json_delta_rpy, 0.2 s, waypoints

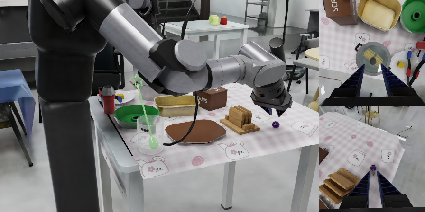R 591 -234 63, 60 38 -70, 55 -84 1, 24. L 347 247 123, 9 -28 -96, -98 -20 -3, 51. Camera -142 -1011 495, 35 86 -37, 93 -38 -1

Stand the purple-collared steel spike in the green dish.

{"right": {"position": {"x": 3.1, "y": 2.2, "z": -3.2}, "rotation": {"roll": -0.1, "pitch": 0.6, "yaw": 0.6}}, "left": {"position": {"x": 0.5, "y": -1.7, "z": -4.9}, "rotation": {"roll": 0.9, "pitch": 1.2, "yaw": -2.0}, "grip": 0.49}}
